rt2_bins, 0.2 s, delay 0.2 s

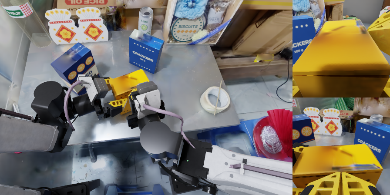R 246 -45 161, 96 20 -18, 20 -98 1, 0. L 275 1 118, 29 -95 -10, -95 -30 2, 56. Camera 59 -8 551, 40 -15 -91, -16 -98 9

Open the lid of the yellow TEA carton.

0 130 131 136 133 125 128 255 127 127 128 128 127 124 131
